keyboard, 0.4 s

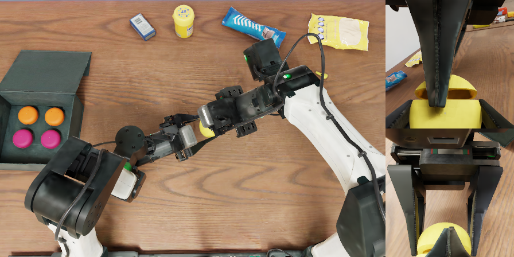R 40 735 267, -71 70 -8, -35 -25 90, 0. L 38 765 269, 93 2 37, 36 24 -90, 49. Camera 906, 1 94 33, 100 -1 0

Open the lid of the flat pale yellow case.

R> d16 f4 w9 i1 e1 L> x11
